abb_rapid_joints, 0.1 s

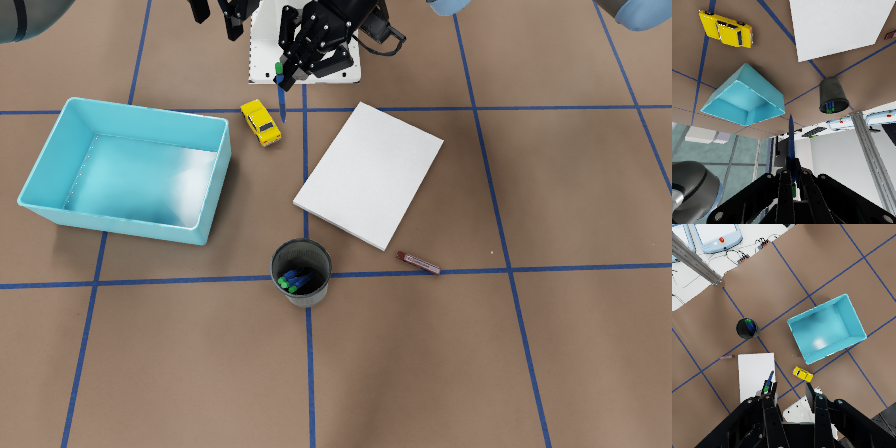R joints 44 -29 120 -145 118 91, 405 -107 421, 0 0 -100, -58 -81 0, 49. L joints -17 -121 -114 -132 -72 153, 400 -34 315, 57 -65 -50, 75 66 0, 10. Camera 847 -9 802, -41 7 -91, 6 100 5
T_ROB_R: MoveAbsJ [44.3,-28.5,119.6,-145.2,117.8,90.8], vmax, fine, tool0;
T_ROB_R: g_MoveTo 48.6;
T_ROB_L: MoveAbsJ [-17.2,-121.3,-114.1,-132.2,-71.9,152.8], vmax, fine, tool0;
T_ROB_L: g_MoveTo 10.3;

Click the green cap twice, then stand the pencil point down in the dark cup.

T_ROB_R: MoveAbsJ [50.9,-30.0,125.6,-152.8,121.5,84.6], vmax, fine, tool0;
T_ROB_R: g_MoveTo 87.6;
T_ROB_L: MoveAbsJ [-17.2,-121.3,-114.1,-132.1,-71.9,152.8], vmax, fine, tool0;
T_ROB_L: g_MoveTo 0.3;
